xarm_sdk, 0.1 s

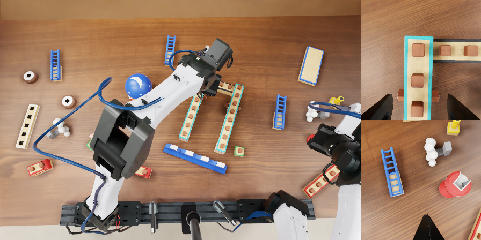R 202 -364 193, 50 -27 -82, -47 -89 1, 0. L 407 -56 90, 35 -12 -93, -34 -94 0, 47. Camera 61 29 780, 30 -1 -95, -2 -100 0
right.set_servo_cartesian([202.0, -363.8, 192.6, 179.5, -34.9, -27.4])
right.set_gripper_position(0)
left.set_servo_cartesian([407.4, -56.4, 89.7, -180.0, -21.8, -19.7])
left.set_gripper_position(431)

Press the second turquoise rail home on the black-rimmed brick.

right.set_servo_cartesian([201.8, -363.5, 192.6, 179.5, -34.9, -27.4])
left.set_servo_cartesian([429.4, -62.6, 94.1, -179.6, -25.9, -16.4])
left.set_gripper_position(439)
